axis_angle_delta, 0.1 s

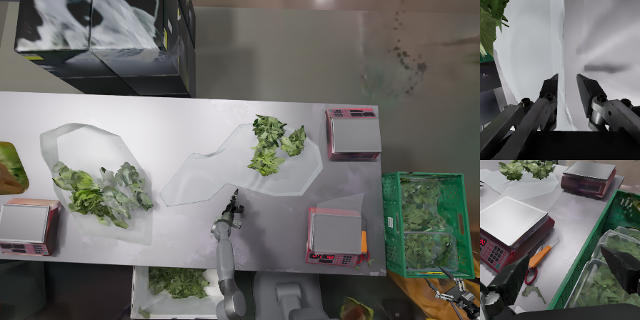R 300 -575 306, 73 39 -56, 48 -88 3, 88. L 772 341 28, 69 -33 -64, -58 28 -77, 23. Camera 780 316 1458, 13 -1 -99, -9 -100 0

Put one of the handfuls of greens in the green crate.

left position: 0.0 0.1 -0.1; rotation: 0.11 0.00 0.99 0.1; gripper: 2.4
